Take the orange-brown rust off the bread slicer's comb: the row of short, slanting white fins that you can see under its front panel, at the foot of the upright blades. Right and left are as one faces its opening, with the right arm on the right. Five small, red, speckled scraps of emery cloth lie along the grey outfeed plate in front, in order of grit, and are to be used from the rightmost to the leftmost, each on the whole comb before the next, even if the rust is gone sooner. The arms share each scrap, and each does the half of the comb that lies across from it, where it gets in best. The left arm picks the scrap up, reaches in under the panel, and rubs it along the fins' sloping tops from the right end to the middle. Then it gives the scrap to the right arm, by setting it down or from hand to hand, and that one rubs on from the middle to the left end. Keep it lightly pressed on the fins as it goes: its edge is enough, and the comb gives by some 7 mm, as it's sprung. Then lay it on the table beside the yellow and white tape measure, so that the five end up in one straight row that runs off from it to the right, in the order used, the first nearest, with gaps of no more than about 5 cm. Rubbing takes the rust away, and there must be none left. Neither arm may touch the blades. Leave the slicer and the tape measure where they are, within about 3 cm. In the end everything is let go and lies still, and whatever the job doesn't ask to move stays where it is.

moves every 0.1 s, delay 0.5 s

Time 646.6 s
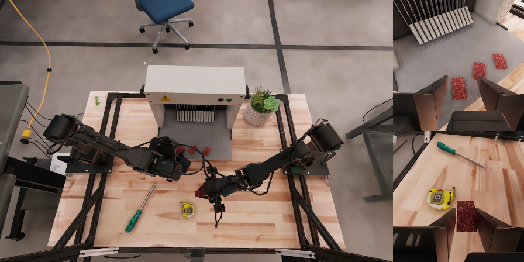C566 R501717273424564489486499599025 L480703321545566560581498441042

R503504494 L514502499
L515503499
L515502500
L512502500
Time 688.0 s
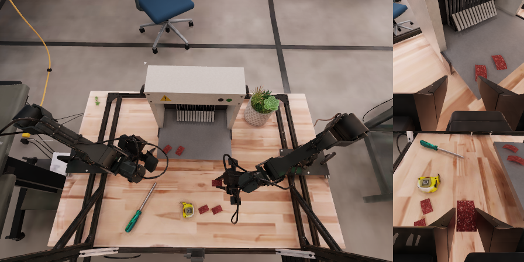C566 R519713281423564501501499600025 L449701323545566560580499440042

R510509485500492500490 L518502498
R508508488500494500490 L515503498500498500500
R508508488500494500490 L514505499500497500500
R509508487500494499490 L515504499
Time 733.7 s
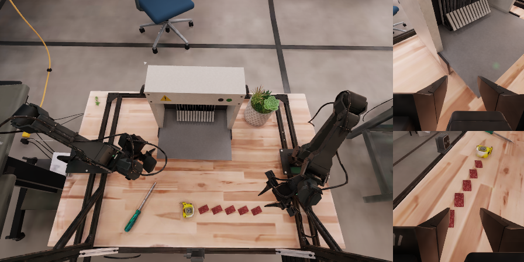C566 R564714265430564470460499592041 L449701323550567555575498434042

hold
hold
hold
hold
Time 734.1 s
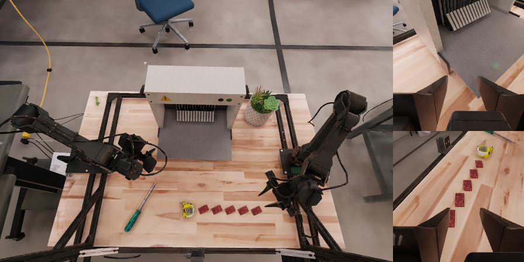C566 R564714265429564470460499592041 L449701323550567555575498434042

hold
hold
hold
hold
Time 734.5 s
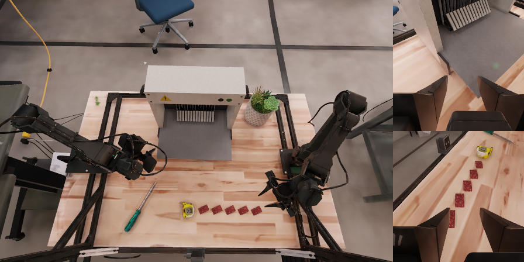C566 R564714265429564470461499592041 L449701323550567555575498434042

hold
hold
hold
hold
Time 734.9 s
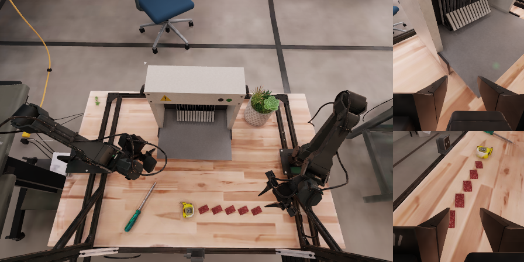C566 R564714265429564470461499592041 L449701323550567555575498434042

done
